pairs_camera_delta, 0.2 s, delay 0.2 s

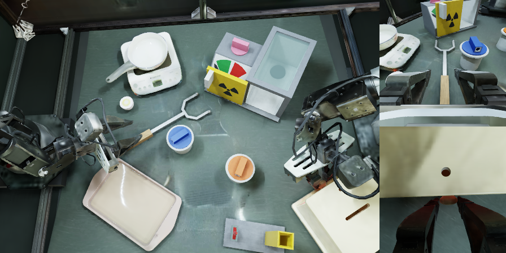R 300 126 648, 34 74 58, -86 49 -12, 23. L -142 9 716, 79 -32 51, 53 78 -33, 39. Camera 732, -7 -36 -93

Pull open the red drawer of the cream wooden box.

R: position x=-29 y=-45 z=+19 grip=-5 | L: position x=+0 y=+0 z=+0 grip=+1
